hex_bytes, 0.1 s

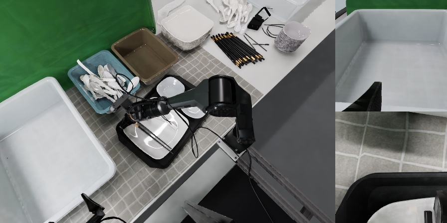R -162 722 306, -36 88 30, 63 0 78, 6. L -282 581 -51, -68 18 71, 73 2 69, 98. Camera 774, 0 91 41, 100 0 0

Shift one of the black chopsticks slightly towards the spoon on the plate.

7E880481A800800800FFF800800800800800800002
